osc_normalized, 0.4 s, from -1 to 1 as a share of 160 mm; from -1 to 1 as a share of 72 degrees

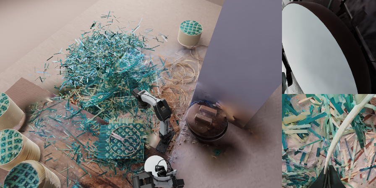R 265 -391 134, -11 -23 -97, -92 -34 19, 3. L -68 25 115, 57 -43 -70, -56 43 -71, 98. Camera -146 426 1751, 27 -47 -84, -87 -49 0

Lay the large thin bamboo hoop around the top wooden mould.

[0.039, 0.098, 0.139, 0.006, -0.005, 0.052, 1.00, -0.055, 0.048, 0.074, 0.000, -0.003, 0.000, -0.99]
